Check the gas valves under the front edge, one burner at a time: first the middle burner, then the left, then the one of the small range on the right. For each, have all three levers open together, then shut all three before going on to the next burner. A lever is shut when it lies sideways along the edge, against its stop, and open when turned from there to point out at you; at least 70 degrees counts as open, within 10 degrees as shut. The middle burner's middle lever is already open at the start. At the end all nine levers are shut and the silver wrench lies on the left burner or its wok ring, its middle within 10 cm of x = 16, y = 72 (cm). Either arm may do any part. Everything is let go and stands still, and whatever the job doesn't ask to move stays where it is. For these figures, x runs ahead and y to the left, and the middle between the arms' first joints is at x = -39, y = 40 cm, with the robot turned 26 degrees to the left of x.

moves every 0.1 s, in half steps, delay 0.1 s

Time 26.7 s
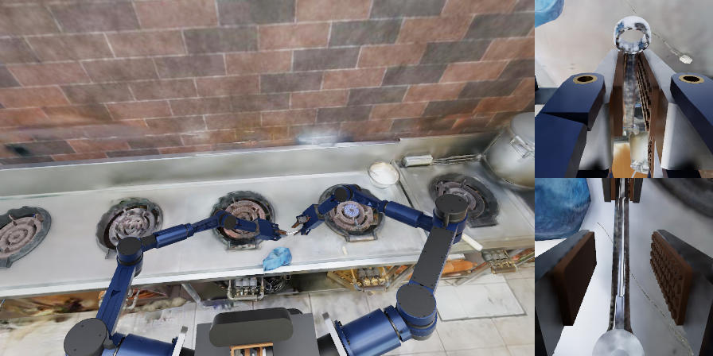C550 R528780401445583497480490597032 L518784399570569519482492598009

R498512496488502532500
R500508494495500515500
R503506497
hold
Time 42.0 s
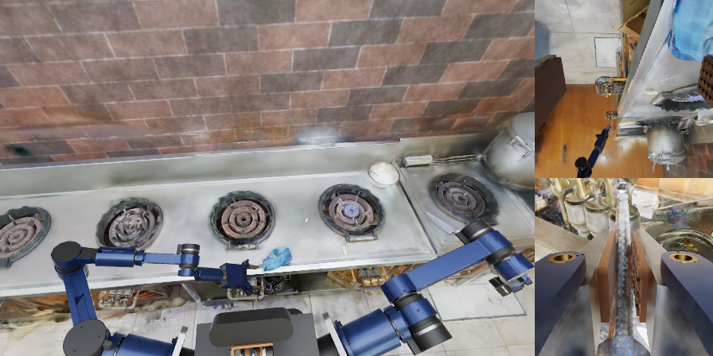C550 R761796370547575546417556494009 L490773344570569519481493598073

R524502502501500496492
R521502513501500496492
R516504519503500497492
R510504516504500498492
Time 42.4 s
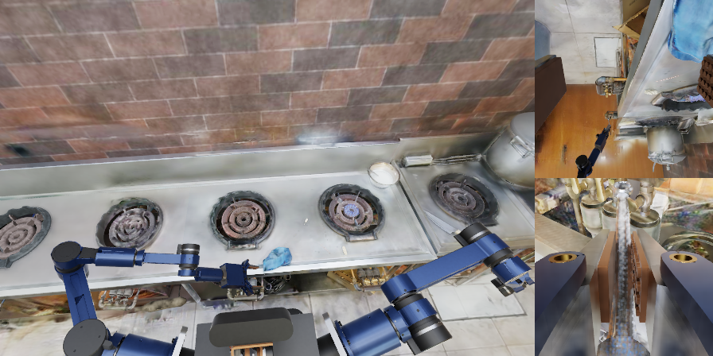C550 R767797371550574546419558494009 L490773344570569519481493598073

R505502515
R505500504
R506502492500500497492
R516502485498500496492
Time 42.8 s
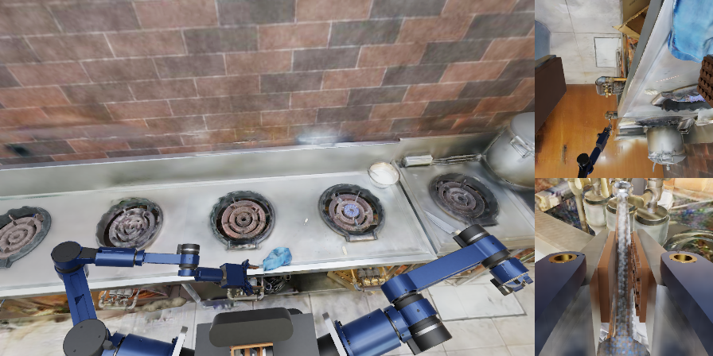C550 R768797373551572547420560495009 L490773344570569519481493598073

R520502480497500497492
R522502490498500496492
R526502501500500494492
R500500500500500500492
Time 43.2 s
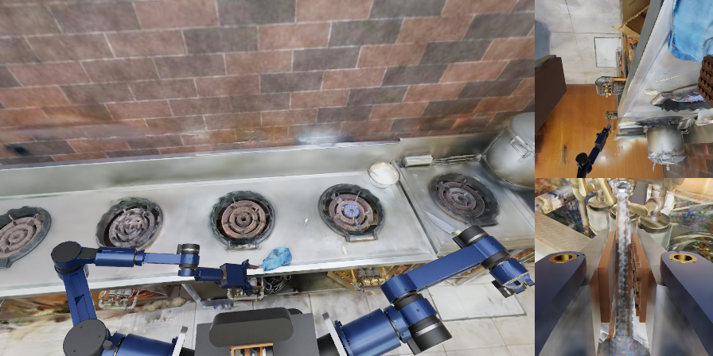C550 R771797372552572547421561495009 L490773344570569519481493598073

R500500500500500500492
R517496501
R508498499
hold
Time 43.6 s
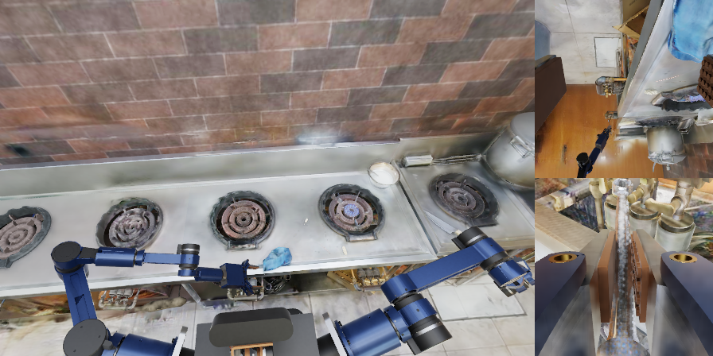C550 R773796372553570547422562495009 L490773344570569519481493598073

hold
R500490500
R502480501
R502478501
R500478500
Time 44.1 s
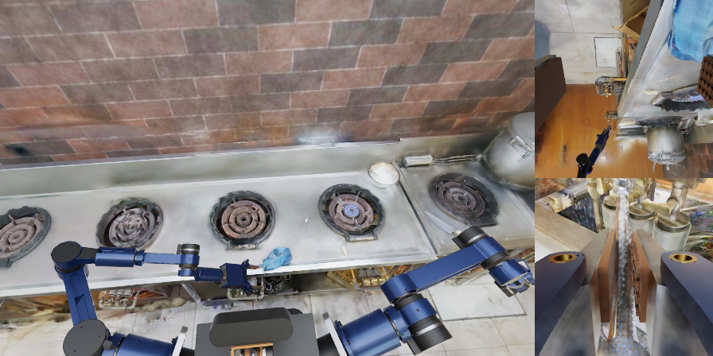C550 R773795372553571547422562495009 L490773344570569519481493598073

R515488495504504498492
R529500488507508498492
R533504486507512498492
R536500489508512496492
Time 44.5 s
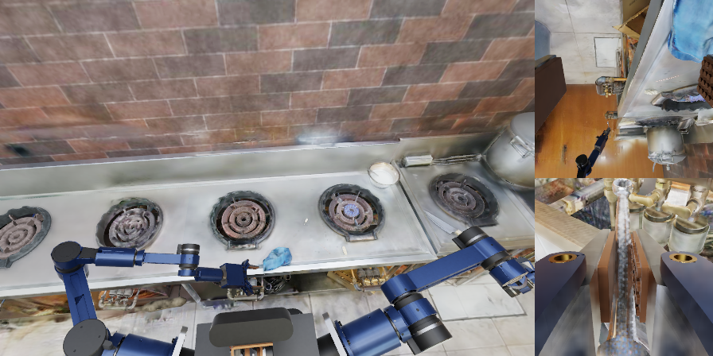C550 R777792370555569547422563500009 L490773344570569519481493598073

R532500490508510496492
R526502491508508496492
R516502493504506498492
R510502495503504500492
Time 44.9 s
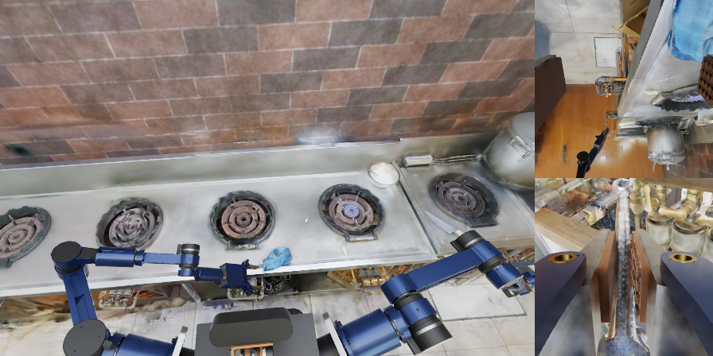C550 R783792369560565547424564509009 L490773344570569519481493598073

R506500500
hold
hold
hold
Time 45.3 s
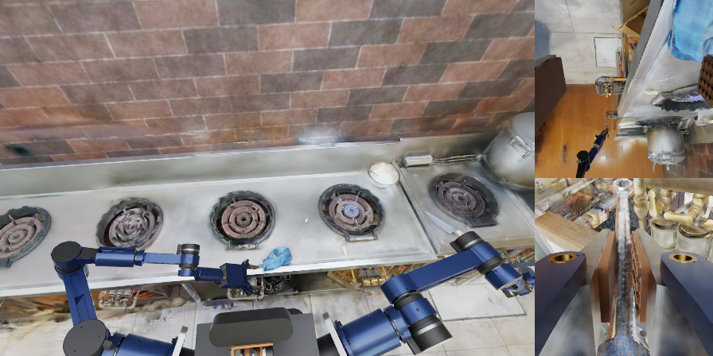C550 R784792368561564546424564511008 L490773344570569519481493598073

R482502506499500504492
R464504511501500508492
R457510508495492506492
R454514511487484502492
R480520514485484495492
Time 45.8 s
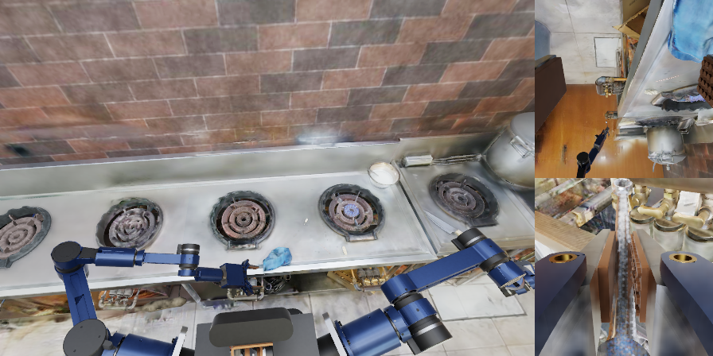C550 R777794369557568546422562507008 L490773344570569519481493598073

R506524518487484491492
R519518508494490492492
R527508499500498494492
R524506499501500496492
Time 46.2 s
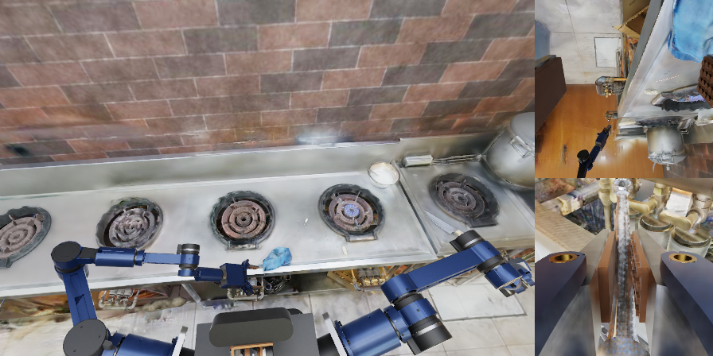C550 R778798373556568547425565495008 L490773344570569519481493598073

R524506502501500493492
R519504511502500494492
R513504519504498495492
R510504516
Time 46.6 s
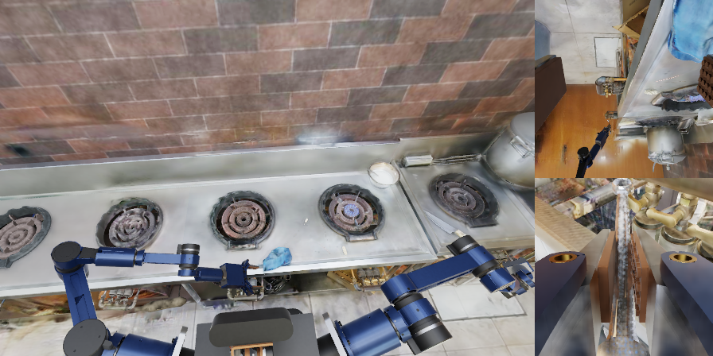C550 R783798373559565548428569496008 L490773344570569519481493598073

R504504514503500497492
R504504501
R506502492
R511484483509510505492
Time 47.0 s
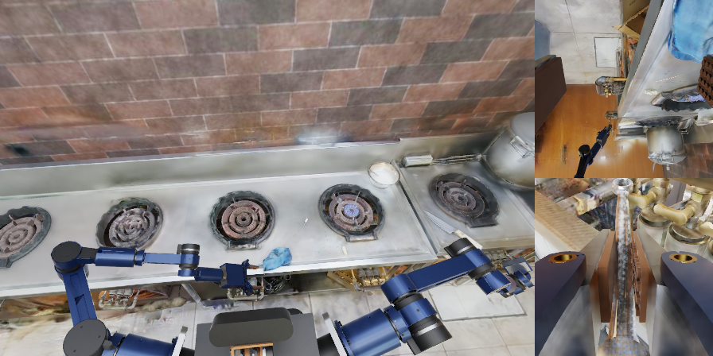C550 R785799375560563549429571496009 L490773344570569519481493598073

R516468475519522508492
R505464478512518508492
R497468482505510507492
R495478488
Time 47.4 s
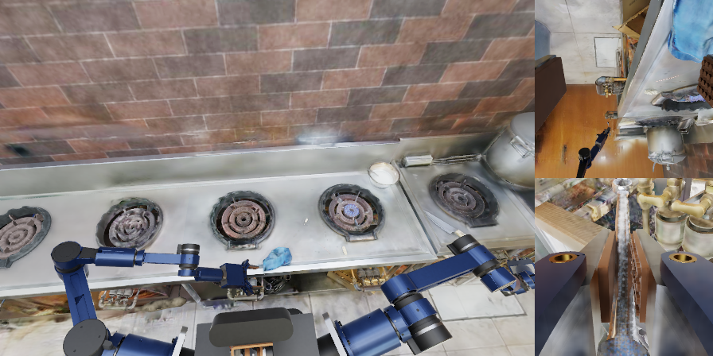C550 R786793372562562548426566511008 L490773344570569519481493598073

R496486492
R498492496
hold
hold
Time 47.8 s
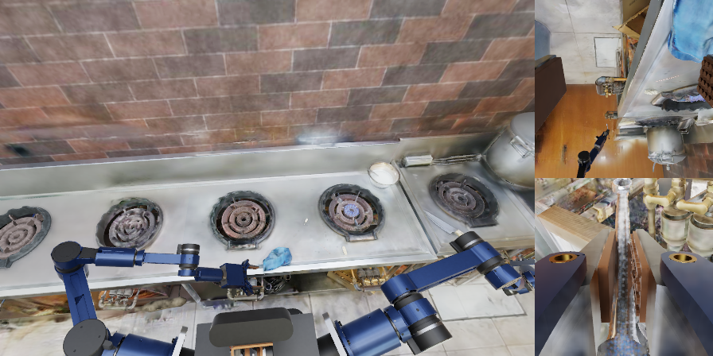C550 R786790370562562548426566512008 L490773344570569519481493598073

hold
R489494504499502504492
R478488507502504507492
R461478512507506511492
R448468511510508516492
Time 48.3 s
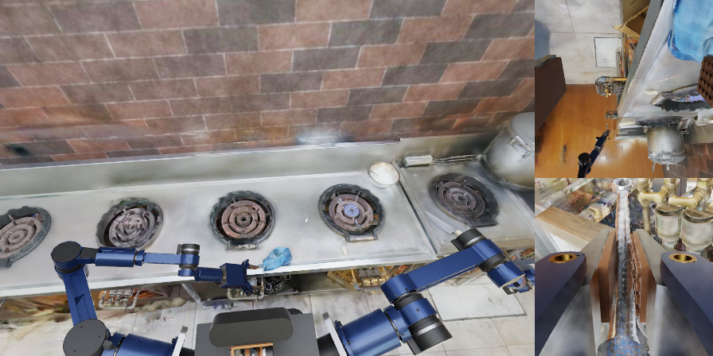C550 R782789370561564547423563514008 L490773344570569519481493598073

R425460515513512522492
R408452522515512523492
R397450528517510523492
R399456527519512521492
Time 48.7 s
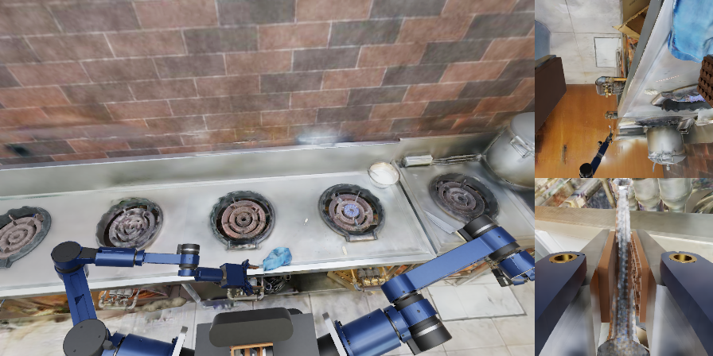C550 R764781374554569549416547526008 L490773344570569519481493598073

R393466524519512524492
R394466526519510524492
R390474522519508524492
R394474523519510524492
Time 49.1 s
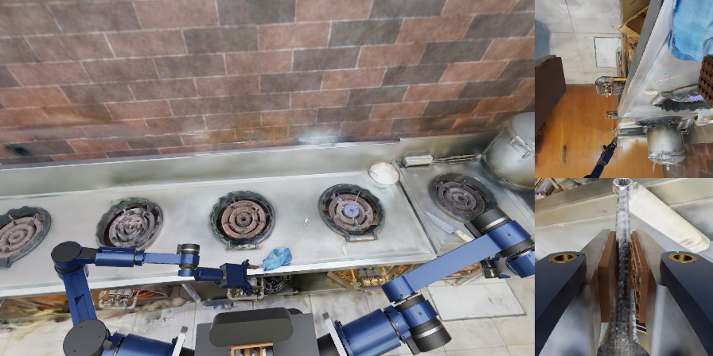C550 R741774379546571554412527539008 L490773344570569519481493598073

R388486518516510527492
R389486519518508526492
R391490514516508524493
R386496513514508527493
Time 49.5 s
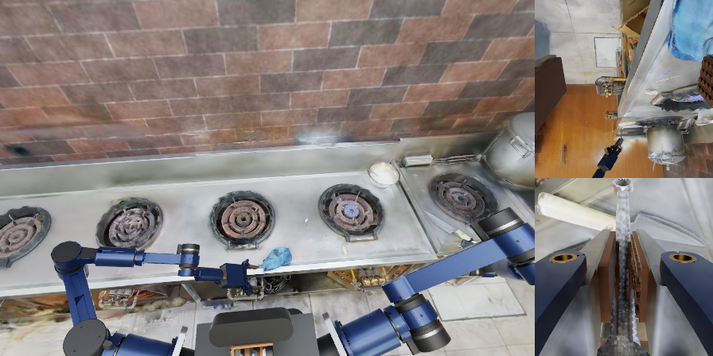C550 R720772382537571559412506548008 L490773344570569519481493598073

R386498513512508529492
R389500513514508527492
R386506511512508529493
R384508509509508529492
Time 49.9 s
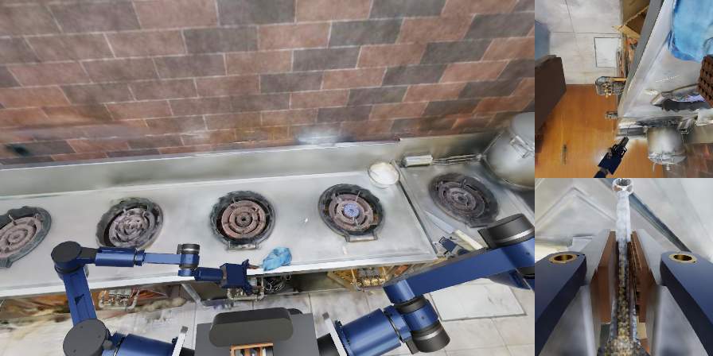C550 R692771385525572565418480553008 L490773344570569519481493598073

R387508509508508531492
R387510509508506531492
R384514506505506531492
R384514506504506532492
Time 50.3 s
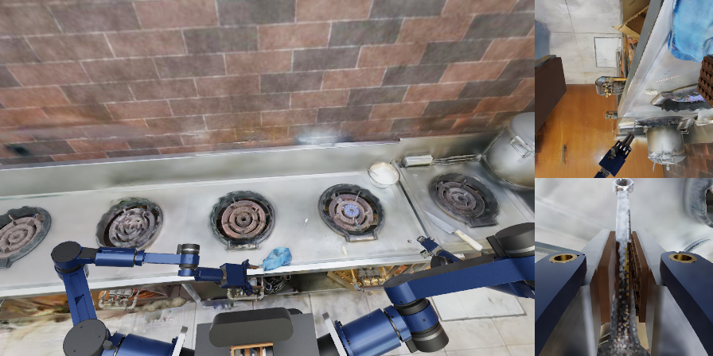C550 R667774387512572569429458556008 L490773344570569519481493598073

R381514507504504532492
R384516504501504533492
R384514504501506533492
R385510505501506533492
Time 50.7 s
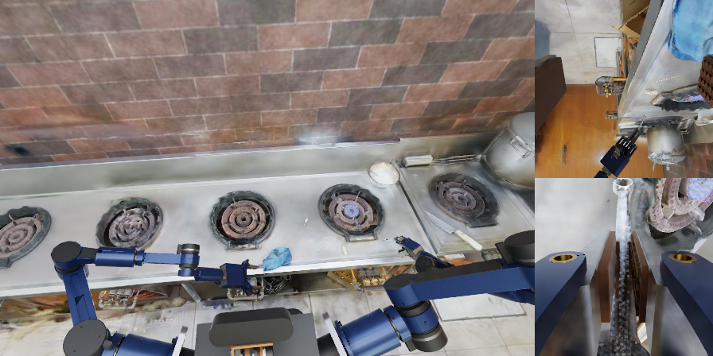C550 R642777388498571570444441558008 L490773344570569519481493598073

R385510505498504533492
R385510505497502534492
R383506505496504536492
R384508504494504535492
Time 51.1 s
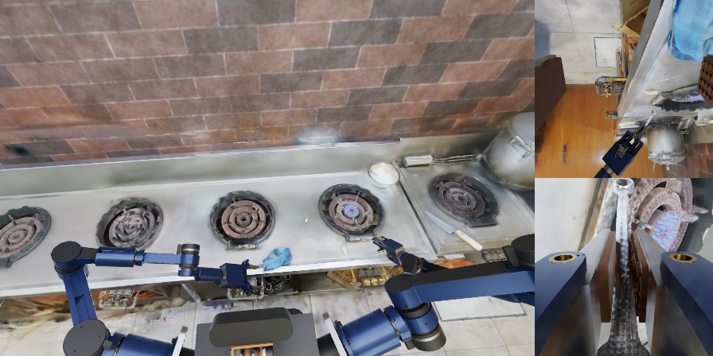C550 R618779389482570569463430561008 L490773344570569519481493598073

R387504509493504536492
R384506509493502536492
R386502513491504535492
R385502512489504535492
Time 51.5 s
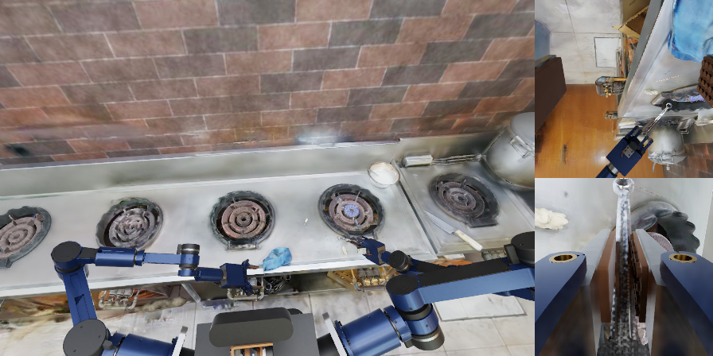C550 R592780390465566566485426566008 L490773344570569519481493598073

R385500521490504536492
R384500522489502535492
R386502523486504532492
R386500529486504532492
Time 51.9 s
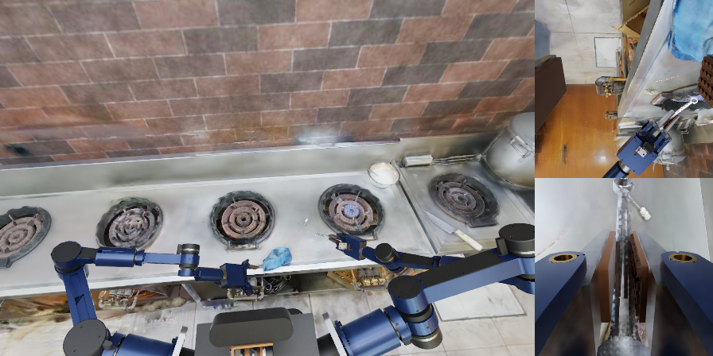C550 R568781395451561562507432573008 L490773344570569519481493598073

R386500532486506532492
R388500536487506528492
R385502536485504527492
R387502537484504525492
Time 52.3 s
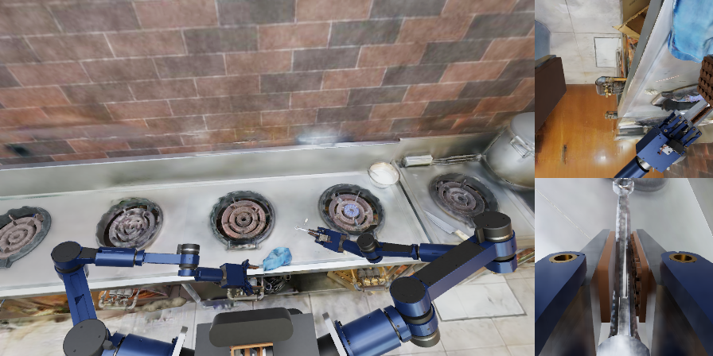C550 R544781403441555559525444579008 L490773344570569519481493598073

R390502540483508523492
R388502542485508521492
R387504540486508520492
R387504537484508518492
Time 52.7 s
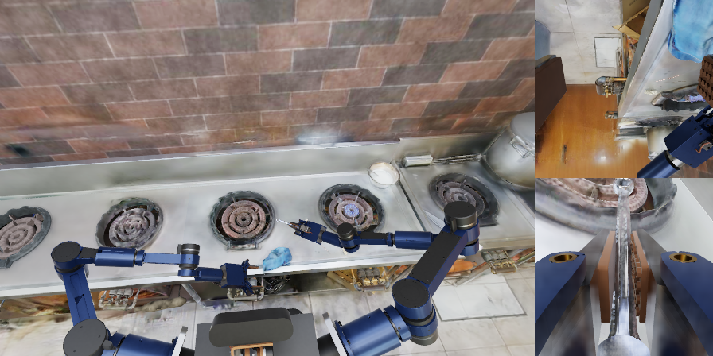C550 R522782413436552557539459582008 L490773344570569519481493598073

R389504537484508518492
R393506543486512517492
R385510533484512515492
R385512533484512515492
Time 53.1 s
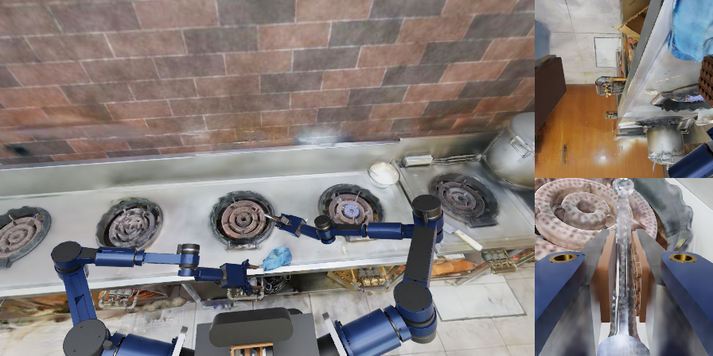C550 R502783421434550556550473582009 L490773344570569519481493598073

R388518530483514514492
R392520531483514514492
R402526519484512513492
R419532512487512510492
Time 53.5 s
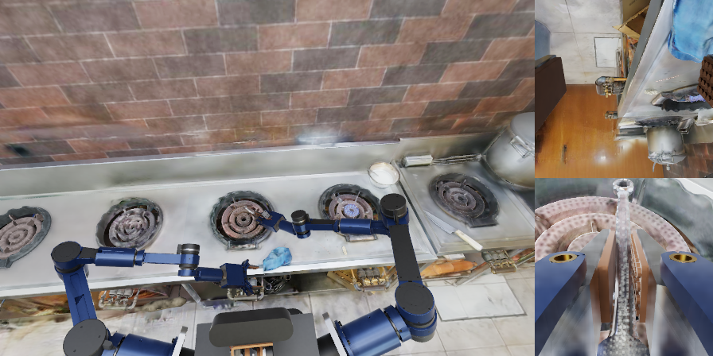C550 R479787430435550558562490578008 L490773344570569519481493598073

R441538505489510507492
R460542500492506504492
R479544497
R496542499
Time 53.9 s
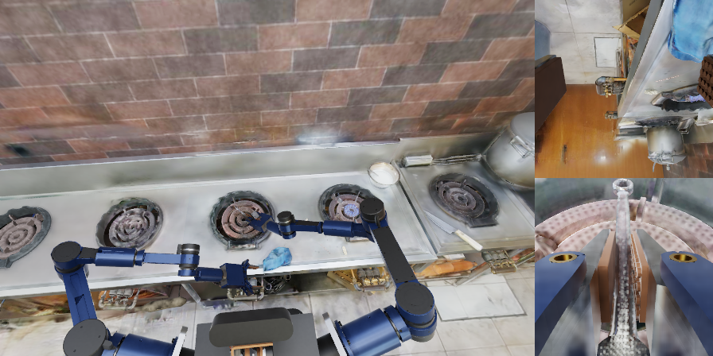C550 R466794432437551558568500573008 L490773344570569519481493598073

R498536496
R498532499
R498524499
R500518497
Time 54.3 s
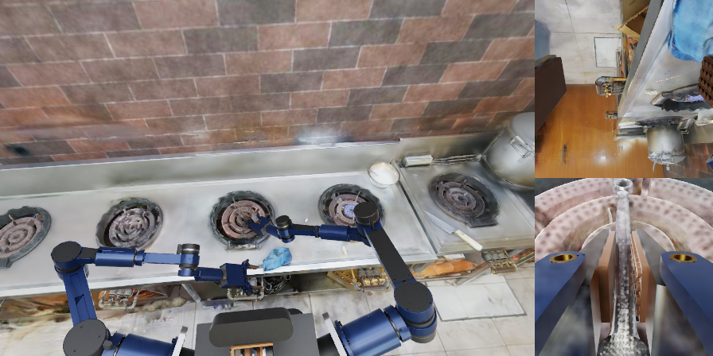C550 R465801432437552558568500573008 L490773344570569519481493598073

R501512498
R500508500
hold
hold
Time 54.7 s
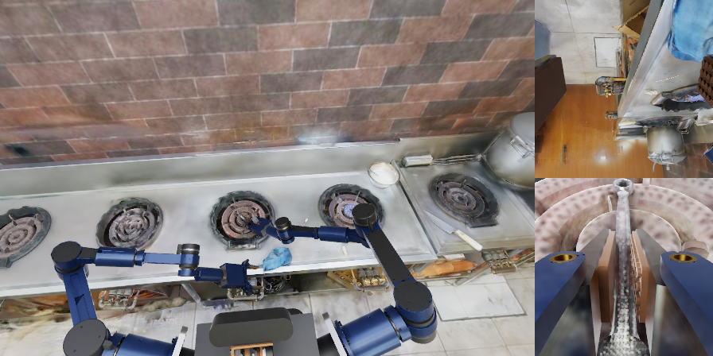C550 R465804432437552558568500573008 L490773344570569519481493598073

hold
hold
R500498500500500500523
R500498500502500501523
R503484503502500501522
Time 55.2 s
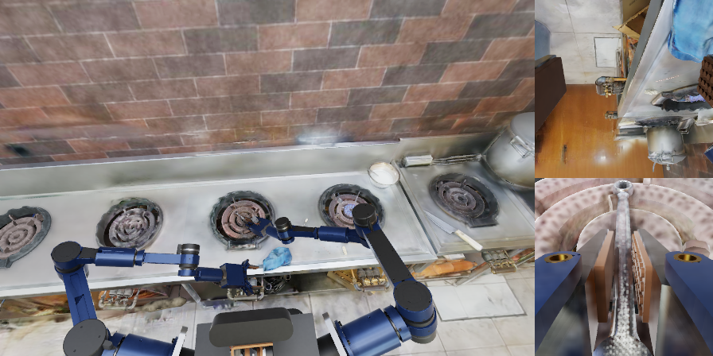C550 R465804432437551558568501573018 L490773344570569519481493598073

R506472505501500498508
R511450496500502500515
R515430489500500500513
R532422469502498501523
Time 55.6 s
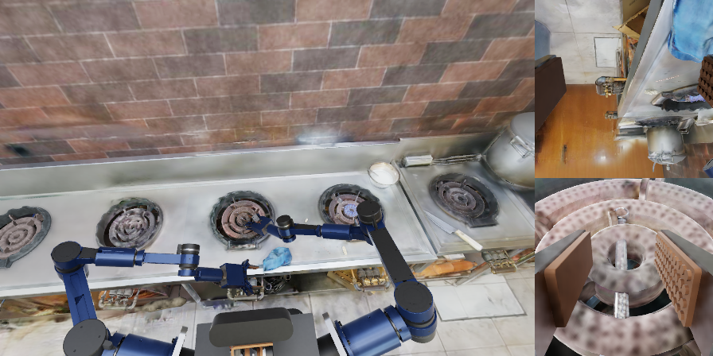C550 R467797431437552558568501573040 L490773344570569519481493598073

R553418456502502501517
R567430452502502501526
R568442445502500501518
R556460456501500498511
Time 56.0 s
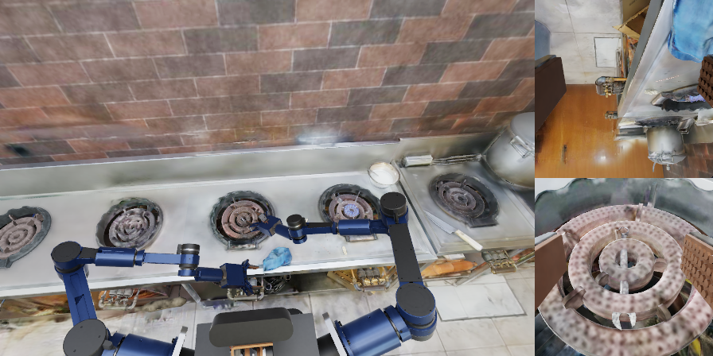C550 R477781420437551558568500573068 L490773344570569519481493598073

R543476468
R528486479
R513492488
R505496497
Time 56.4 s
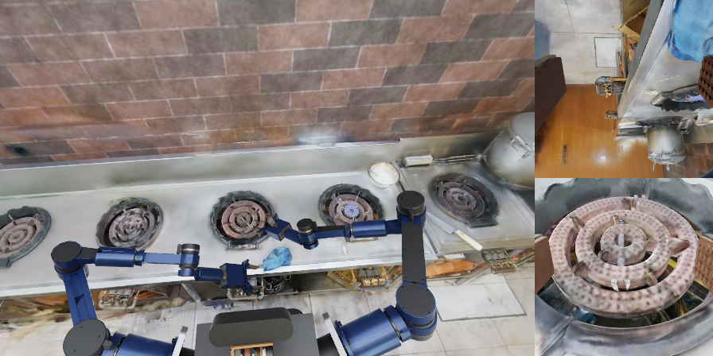C550 R486777414438552558568500573074 L490773344570569519481493598073

hold
hold
hold
hold
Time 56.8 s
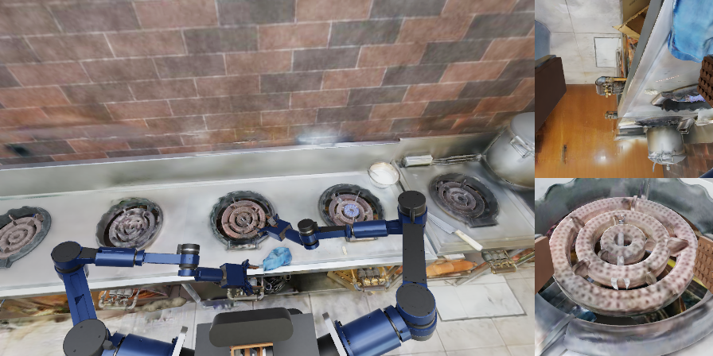C550 R486777413437552559568500573074 L490773344570569519481493598073

hold
hold
hold
hold
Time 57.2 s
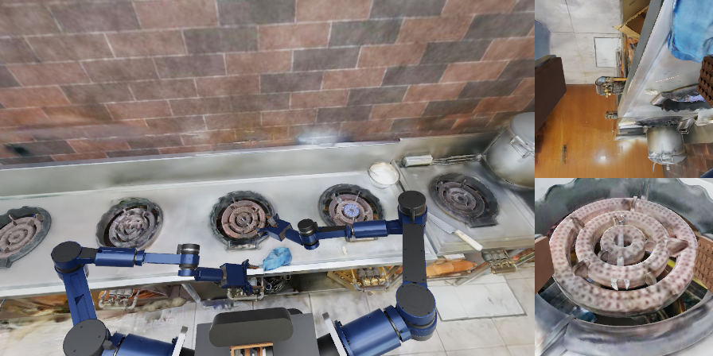C550 R486777414437551559568500573074 L490773344570569519481493598073

hold
hold
hold
hold
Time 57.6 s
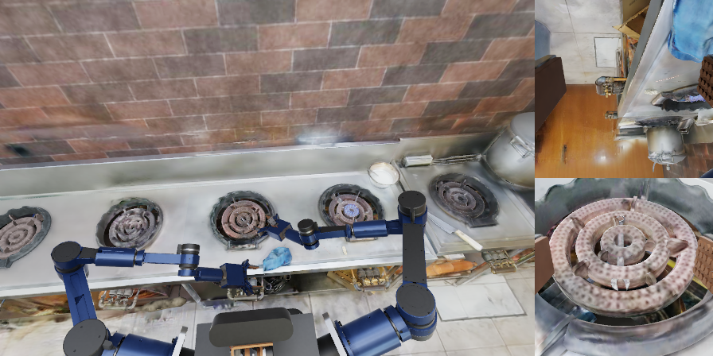C550 R486777414437551559568500573074 L490773344570569519481493598073

hold
hold
hold
hold
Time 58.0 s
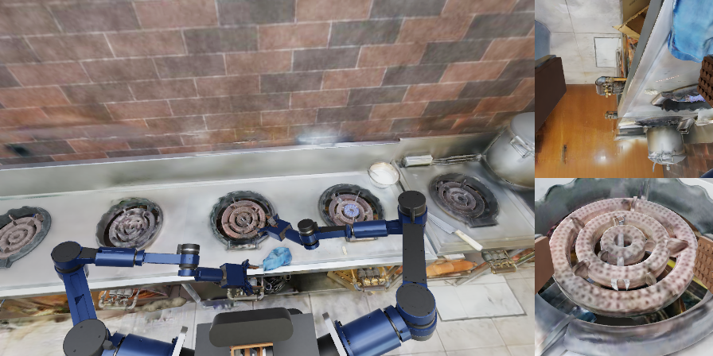C550 R486777414437551559568500573074 L490773344570569519481493598073

done
